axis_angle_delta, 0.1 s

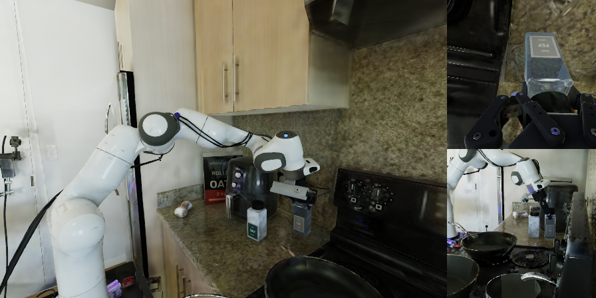R 751 -249 178, 44 4 -90, -12 99 -1, 58. Camera 27 -648 530, 61 78 -14, 79 -62 -2

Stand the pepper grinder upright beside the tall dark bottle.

position: 5.6 -0.6 -1.7; rotation: 0.41 0.23 -0.88 1.2; gripper: 1.9
